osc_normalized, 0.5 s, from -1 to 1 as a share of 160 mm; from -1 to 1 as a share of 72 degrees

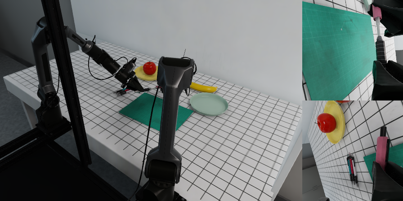R 427 21 99, 42 67 -61, -30 -53 -79, 13. L 320 72 113, 30 -77 -57, -15 -62 77, 13. Camera -351 -530 668, 64 51 -56, 63 -78 1

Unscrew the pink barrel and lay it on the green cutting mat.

[-0.049, -0.184, -0.083, -0.162, 0.008, 0.068, 1.00, -0.051, 0.067, -0.029, 0.085, -0.110, -0.133, 1.00]
